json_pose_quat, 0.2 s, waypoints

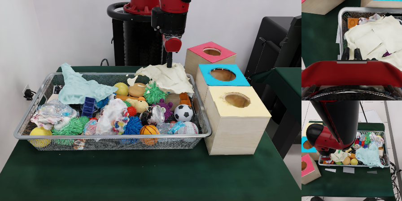R 468 59 138, 1 0 -100, 100 0 1, 9. Camera 1177 -68 521, -79 8 -61, 7 100 4
{"arm": {"position": [0.468, 0.059, 0.138], "rotation": [0.004, 0.707, 0.707, 0.003], "gripper": 0.009}}

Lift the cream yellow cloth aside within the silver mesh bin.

{"arm": {"position": [0.464, 0.059, 0.135], "rotation": [0.004, 0.708, 0.706, 0.003], "gripper": 0.000}}
